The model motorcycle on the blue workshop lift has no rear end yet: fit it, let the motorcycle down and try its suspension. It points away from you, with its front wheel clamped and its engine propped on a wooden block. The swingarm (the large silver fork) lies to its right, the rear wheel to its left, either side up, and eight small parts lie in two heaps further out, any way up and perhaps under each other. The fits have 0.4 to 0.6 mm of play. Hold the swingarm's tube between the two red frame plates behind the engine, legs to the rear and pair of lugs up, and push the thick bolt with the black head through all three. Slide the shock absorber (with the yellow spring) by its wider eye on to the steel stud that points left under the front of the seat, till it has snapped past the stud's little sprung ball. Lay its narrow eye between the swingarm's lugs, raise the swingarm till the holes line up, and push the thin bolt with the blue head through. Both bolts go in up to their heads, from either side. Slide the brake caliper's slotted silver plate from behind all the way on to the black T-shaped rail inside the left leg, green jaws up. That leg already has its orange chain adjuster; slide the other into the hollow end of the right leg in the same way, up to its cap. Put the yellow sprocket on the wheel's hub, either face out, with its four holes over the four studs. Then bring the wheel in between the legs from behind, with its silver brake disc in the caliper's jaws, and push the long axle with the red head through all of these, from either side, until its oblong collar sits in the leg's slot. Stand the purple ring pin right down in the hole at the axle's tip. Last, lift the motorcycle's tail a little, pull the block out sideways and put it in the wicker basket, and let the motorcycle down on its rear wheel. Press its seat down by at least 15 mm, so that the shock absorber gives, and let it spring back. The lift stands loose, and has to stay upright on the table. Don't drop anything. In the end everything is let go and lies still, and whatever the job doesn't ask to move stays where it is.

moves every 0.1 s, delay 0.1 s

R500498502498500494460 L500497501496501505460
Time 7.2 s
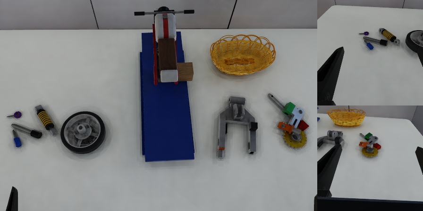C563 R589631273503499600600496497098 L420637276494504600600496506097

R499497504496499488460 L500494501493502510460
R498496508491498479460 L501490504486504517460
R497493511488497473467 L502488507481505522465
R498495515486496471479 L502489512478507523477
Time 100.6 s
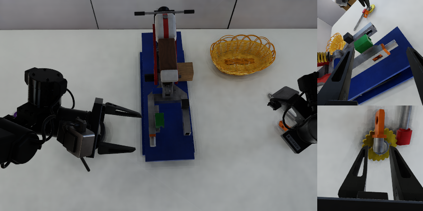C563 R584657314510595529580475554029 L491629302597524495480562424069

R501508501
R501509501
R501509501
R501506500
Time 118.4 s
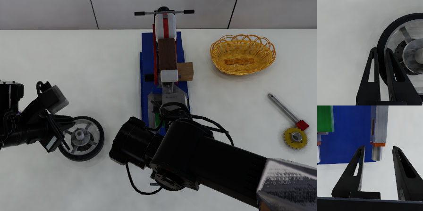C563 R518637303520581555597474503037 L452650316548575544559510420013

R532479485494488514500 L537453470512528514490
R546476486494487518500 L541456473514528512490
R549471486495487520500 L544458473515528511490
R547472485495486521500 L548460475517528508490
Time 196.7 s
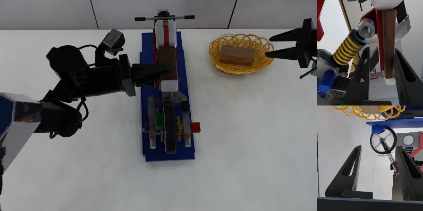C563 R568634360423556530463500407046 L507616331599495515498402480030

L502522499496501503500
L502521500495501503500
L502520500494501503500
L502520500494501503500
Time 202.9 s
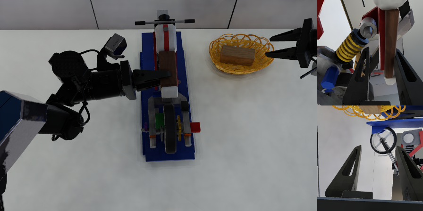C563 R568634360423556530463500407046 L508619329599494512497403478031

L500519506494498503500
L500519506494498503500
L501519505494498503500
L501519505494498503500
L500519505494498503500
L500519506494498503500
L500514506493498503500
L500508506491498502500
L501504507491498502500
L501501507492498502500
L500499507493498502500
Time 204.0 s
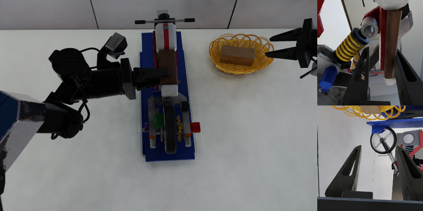C563 R568634360423556530463500407046 L508618330599496512498401483031

L500497507494498501500
L500495506494498501500
L500493506495498501500
L499490505496498500500
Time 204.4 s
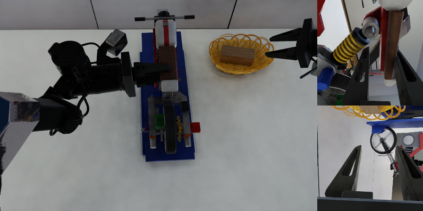C563 R568634360423556530463500407046 L508616331599498512499401490031

L499488505496499500500
L494490503
L488490501499499499500
L477490500
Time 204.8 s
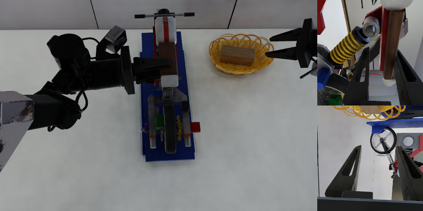C563 R568634360423556530463500407046 L507615332599500512500400496030

L472489499
L477489500502498499500
L482486499503498499500
L484483499504499499500
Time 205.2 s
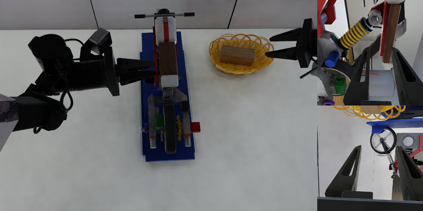C563 R568634360423556530463500407046 L499615331599501513501400499030

L484482499505499498500
L487484499505499498500
L489486499504499498500
L490485499504499498500
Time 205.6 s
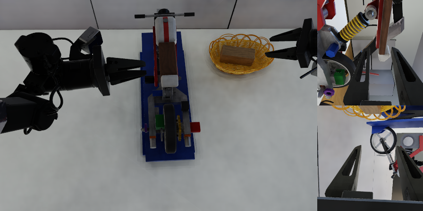C563 R568634360423556530463500407046 L495614331599501513501400499030

L491485499504499499500
L491485499504499499500
L491485499505499498500
L494486500505499498500
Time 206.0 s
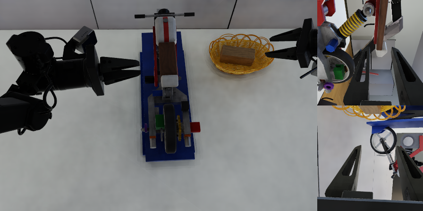C563 R568634360423556530463500407046 L492613330599501513501400499030

L497488500504499499500
L498488500504499499500
L498488499504499498500
L499487500505499498500
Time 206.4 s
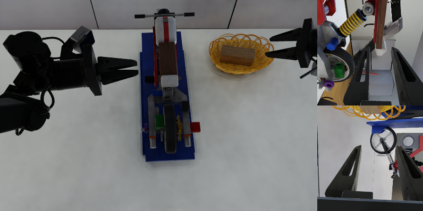C563 R568634360423556530463500407046 L491613330599501513501400499030

L499488500504500499500
L499491500503500499500
L499494500
L499498500
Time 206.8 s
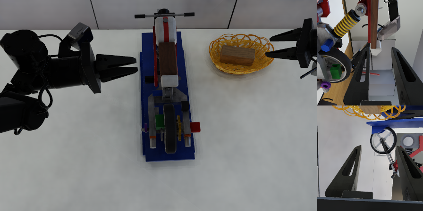C563 R568634360423556530463500407046 L491610330599500514500400496030

hold
hold
hold
hold
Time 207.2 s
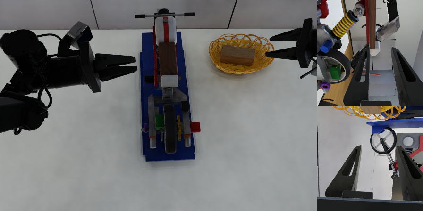C563 R568634360423556530463500407046 L490610330599499514500400495030

hold
hold
hold
hold
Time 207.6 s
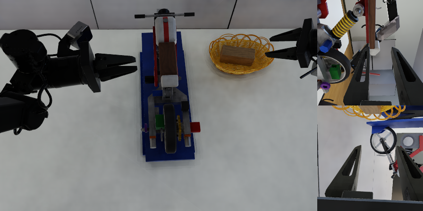C563 R568634360423556530463500407046 L490609330599499514500400495030

hold
hold
hold
hold
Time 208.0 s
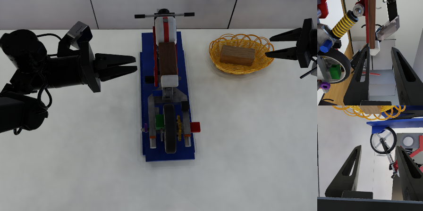C563 R568634360423556530463500407046 L490609330599499514500400495030

done
